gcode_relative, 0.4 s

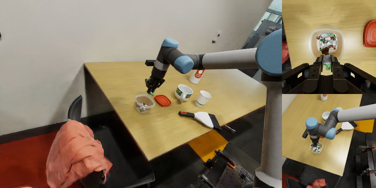R 674 -87 157, 0 0 -100, -27 -96 0, 15. Camera 296 644 661, 42 -71 -56, -71 -64 29

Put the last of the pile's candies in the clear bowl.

G91 G1 X14.7 Y-0.2 Z-17.5 A0.0 B0.0 C0.0 S0.0
